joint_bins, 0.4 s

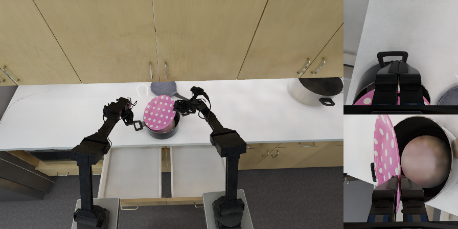R joints 8 32 -4 59 41 -28, 558 -100 224, 42 62 -66, 8 -75 -65, 2. L joints -15 36 -20 12 68 -128, 529 179 199, 13 15 -98, 94 31 17, 0. Camera -86 -48 1179, 54 -3 -84, -7 -100 -1

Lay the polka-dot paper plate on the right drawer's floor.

128 125 128 125 130 132 0 128 127 129 128 128 128 0
